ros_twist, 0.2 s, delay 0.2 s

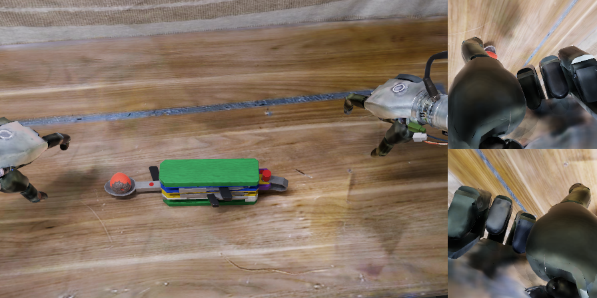R 541 -310 140, 20 6 -98, -94 -28 -21, 83, tips -22 -113 247, -21 -212 248, 5 -144 145, 30 -140 147, 46 -147 132. L 540 281 143, 22 -3 -97, 90 -38 22, 83, tips -57 119 236, -56 216 233, -22 150 141, 1 149 140, 15 160 128. Camera 29 42 881, 57 -9 -82, -15 -99 0

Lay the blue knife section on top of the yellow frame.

right_twist: {linear: {x: 0.000, y: 0.000, z: 0.000}, angular: {x: 0.00, y: 0.00, z: 0.00}}
right_gripper: {position: 0.086}
right_thumb: {thumb_x: 0.000, thumb_y: 0.000, thumb_z: 0.000}
right_index: {index_x: 0.000, index_y: 0.000, index_z: 0.000}
right_middle: {middle_x: 0.000, middle_y: 0.000, middle_z: 0.000}
right_ring: {ring_x: 0.000, ring_y: 0.000, ring_z: 0.000}
right_little: {little_x: 0.000, little_y: 0.000, little_z: 0.000}
left_twist: {linear: {x: 0.027, y: 0.010, z: -0.002}, angular: {x: -0.09, y: 0.02, z: 0.09}}
left_gripper: {position: 0.086}
left_thumb: {thumb_x: 0.000, thumb_y: 0.000, thumb_z: 0.000}
left_index: {index_x: 0.000, index_y: 0.000, index_z: 0.000}
left_middle: {middle_x: 0.000, middle_y: 0.000, middle_z: 0.000}
left_ring: {ring_x: 0.000, ring_y: 0.000, ring_z: 0.000}
left_little: {little_x: 0.000, little_y: 0.000, little_z: 0.000}
